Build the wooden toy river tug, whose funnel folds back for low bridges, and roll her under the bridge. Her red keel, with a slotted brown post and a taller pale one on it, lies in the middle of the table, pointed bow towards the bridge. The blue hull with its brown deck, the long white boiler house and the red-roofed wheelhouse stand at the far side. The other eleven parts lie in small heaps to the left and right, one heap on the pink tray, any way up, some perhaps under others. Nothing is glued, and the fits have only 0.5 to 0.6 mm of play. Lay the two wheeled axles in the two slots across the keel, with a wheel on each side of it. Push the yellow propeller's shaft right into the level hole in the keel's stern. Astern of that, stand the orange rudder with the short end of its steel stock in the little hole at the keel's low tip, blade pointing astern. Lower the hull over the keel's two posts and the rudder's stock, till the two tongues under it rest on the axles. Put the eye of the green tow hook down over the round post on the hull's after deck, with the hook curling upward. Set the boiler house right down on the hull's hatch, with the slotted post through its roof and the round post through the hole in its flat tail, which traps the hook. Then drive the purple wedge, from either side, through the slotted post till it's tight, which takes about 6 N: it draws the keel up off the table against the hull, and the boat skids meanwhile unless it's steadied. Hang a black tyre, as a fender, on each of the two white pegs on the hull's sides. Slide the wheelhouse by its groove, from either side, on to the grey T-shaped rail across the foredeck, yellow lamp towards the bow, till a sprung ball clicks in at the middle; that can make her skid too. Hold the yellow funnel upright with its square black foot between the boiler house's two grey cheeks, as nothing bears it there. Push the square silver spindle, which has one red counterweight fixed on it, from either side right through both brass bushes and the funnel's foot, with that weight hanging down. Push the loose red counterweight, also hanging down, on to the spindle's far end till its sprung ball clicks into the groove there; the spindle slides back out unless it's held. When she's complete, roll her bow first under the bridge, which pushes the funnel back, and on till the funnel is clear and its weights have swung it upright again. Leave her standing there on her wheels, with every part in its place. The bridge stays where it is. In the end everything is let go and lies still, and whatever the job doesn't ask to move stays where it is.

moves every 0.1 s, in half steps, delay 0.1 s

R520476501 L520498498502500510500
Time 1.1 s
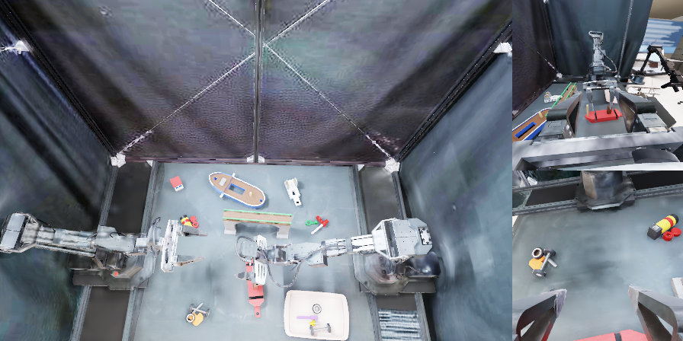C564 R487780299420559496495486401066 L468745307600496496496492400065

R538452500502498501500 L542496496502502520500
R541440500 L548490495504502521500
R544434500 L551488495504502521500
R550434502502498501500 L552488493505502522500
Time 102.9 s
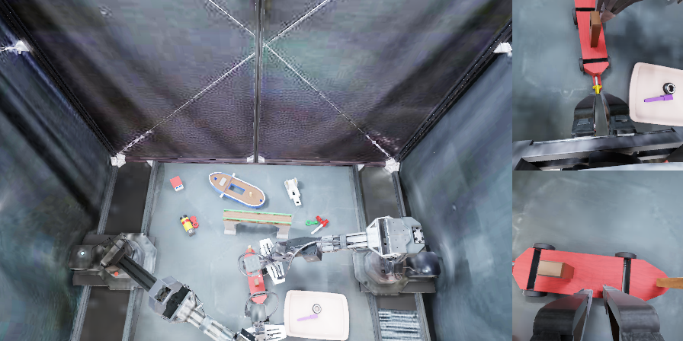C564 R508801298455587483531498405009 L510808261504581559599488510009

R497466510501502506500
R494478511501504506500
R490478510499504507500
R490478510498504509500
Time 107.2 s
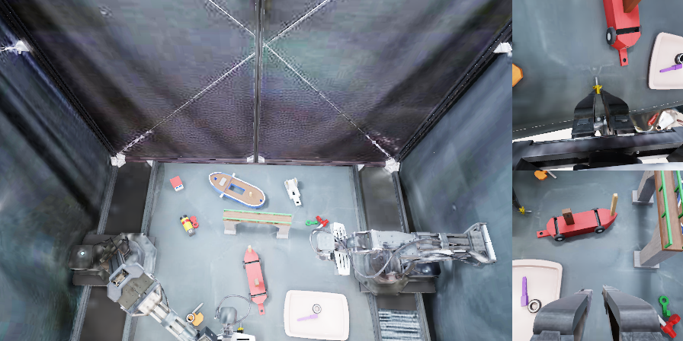C564 R552764304441581500498499400009 L492809248523591535597475501009

L492514494
L497510497
L498504499
L497504500
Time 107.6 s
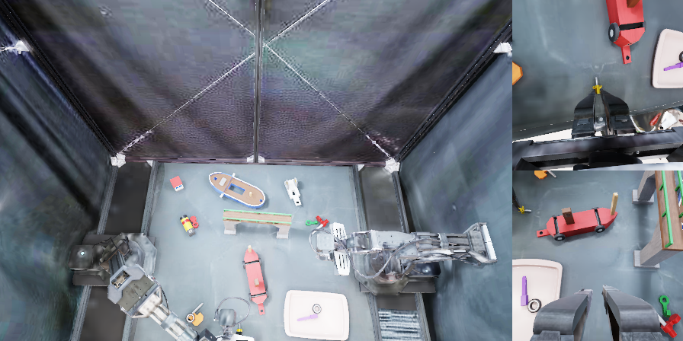C564 R552765304442581500498499400009 L491811248523591535597476500009

L497504500
L497506500
L497506500
L497506500
L499504502
L499504502
hold
L499504502
L500502500
L500500500
L500500500500500500516
L500500500500500500516
L501498498500500500511
L503494497
L503492500
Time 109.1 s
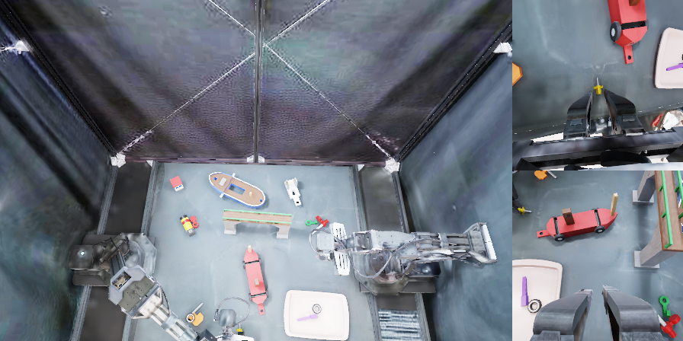C564 R552764304442581500498499400009 L491812248522591536597476499023

L503492497
L501492498
L501486496
L501480493
L499468489
L498458483
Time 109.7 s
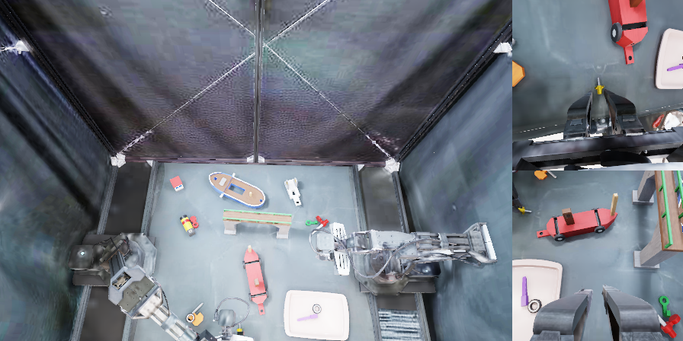C564 R552764304442581500498499400009 L490811248521591537597477500023

L498450480
L499446479
L500458484
L503470490
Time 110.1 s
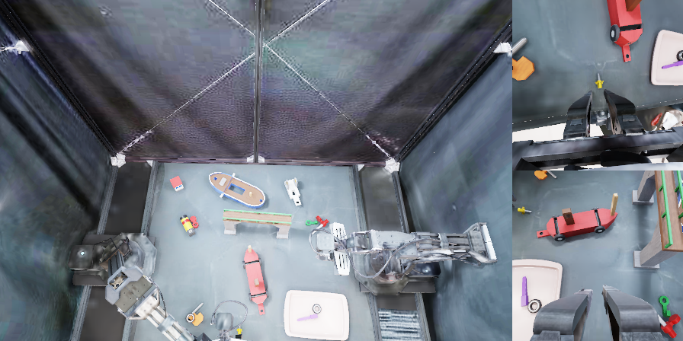C564 R552764304442581500498499400009 L488807245521590537597477500023

L505480494
L507480495
L505480497
L505480497
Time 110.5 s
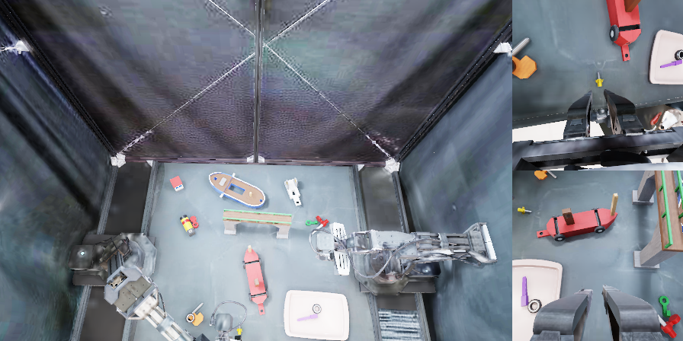C564 R552764304442581500498499400009 L488805245521590537597477500023

L505486497
L504492498
L503496500
hold
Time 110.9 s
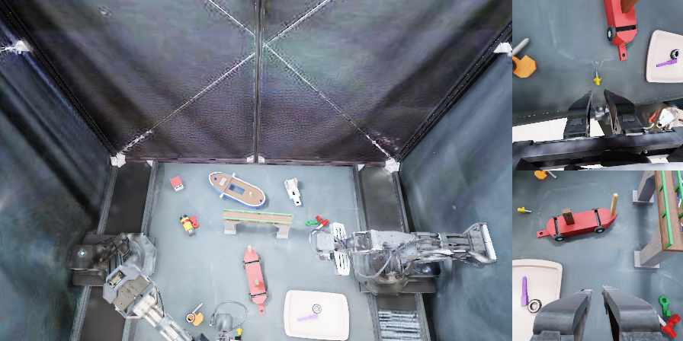C564 R552764304442581500498499400009 L489804244522591536597476500023

hold
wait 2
L502502504491502508506
L502500507482506516506
L508498512475506521500
